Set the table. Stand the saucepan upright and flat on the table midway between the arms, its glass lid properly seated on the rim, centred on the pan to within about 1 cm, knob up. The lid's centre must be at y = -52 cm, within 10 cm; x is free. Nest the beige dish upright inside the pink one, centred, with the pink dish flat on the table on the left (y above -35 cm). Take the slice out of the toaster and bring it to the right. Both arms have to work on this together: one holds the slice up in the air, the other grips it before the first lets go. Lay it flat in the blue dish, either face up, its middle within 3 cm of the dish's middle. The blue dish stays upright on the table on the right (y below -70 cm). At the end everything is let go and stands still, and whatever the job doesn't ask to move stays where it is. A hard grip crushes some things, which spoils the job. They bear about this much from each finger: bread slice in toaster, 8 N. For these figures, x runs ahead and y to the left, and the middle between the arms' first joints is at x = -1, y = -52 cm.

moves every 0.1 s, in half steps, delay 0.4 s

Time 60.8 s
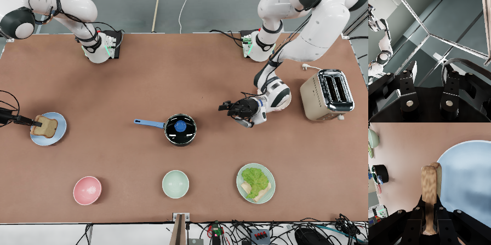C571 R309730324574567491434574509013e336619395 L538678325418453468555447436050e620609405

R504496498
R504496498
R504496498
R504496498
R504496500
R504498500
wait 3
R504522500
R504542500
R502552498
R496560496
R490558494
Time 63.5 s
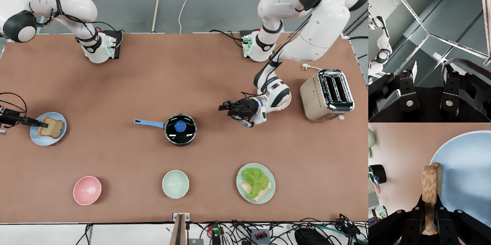C571 R312738325575566491435575510021e335622393 L538678325418453468555447436050e620609405

R446540487
R446540489
R448538489
R448536491
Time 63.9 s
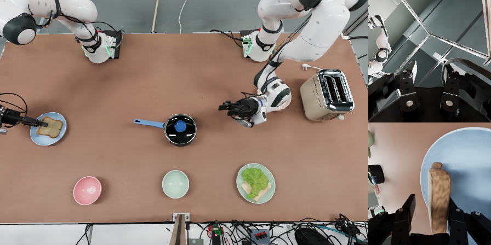C571 R309741327575566490435575510050e334624392 L538678325418453468555447436050e620609405

R448530493
R448526495
R442510497
R438498499
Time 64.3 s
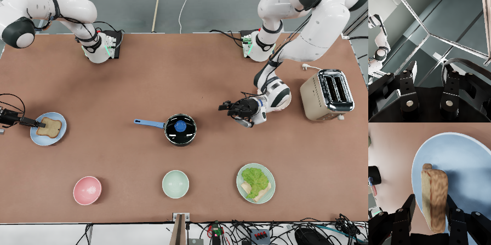C571 R303744327573567489434574511050e331627391 L538678325418453468555447436050e620609405

R436478501
R436462505
R436436509504494500500
R438416513506494502500
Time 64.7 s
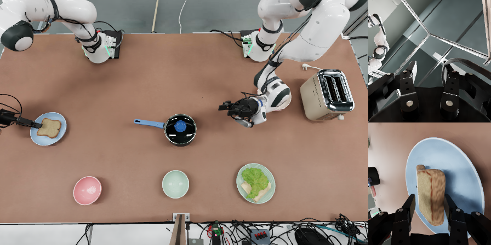C571 R297745326573567488434574511050e327630391 L538678325418453468555447436050e620609405

R444414513508494502500
R450416513508496504500
R464446512508496504500
R476476514508496504500
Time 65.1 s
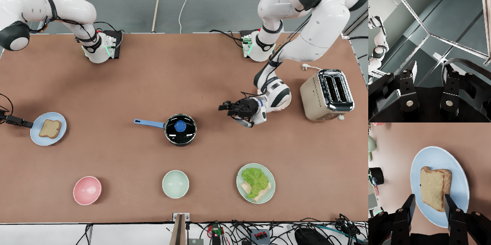C571 R290737326575565486435576508050e323630393 L538678325418453468555447436050e620609405

R486500514510496502500
R490512514510496502500
R490516514510496502500
R488516512510496502500
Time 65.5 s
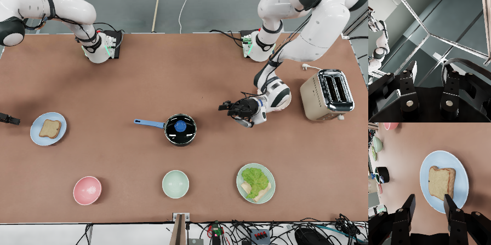C571 R284724326574565486435576507050e321627396 L538678325418453468555447436050e620609405

R490514508508496502500
R490510502
R492508500
R494504498
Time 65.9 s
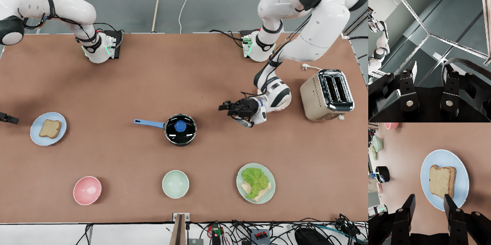C571 R284724327574566487435575508050e321627396 L538678325418453468555447436050e620609405

hold
hold
hold
R502496500
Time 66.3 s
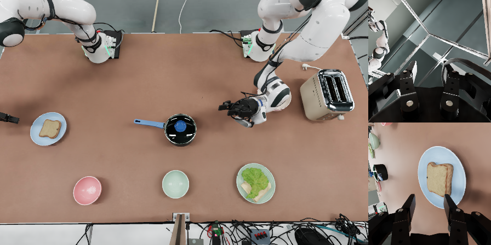C571 R283725328574567490434575509050e320628396 L538678325418453468555447436050e620609405

hold
hold
hold
hold
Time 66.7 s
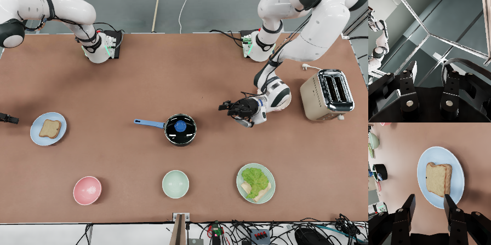C571 R283725328574567490434575509050e320629395 L538678326418453468555447436050e620608405

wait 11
R502502502
hold
hold
hold
hold
hold
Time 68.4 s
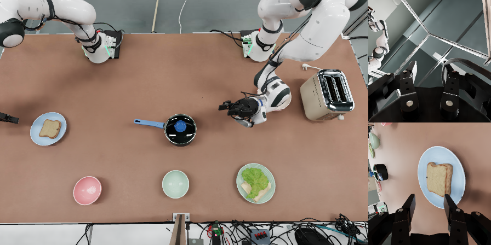C571 R283725328574566490434575509050e320629396 L538678326418453468555447436050e620608405

done
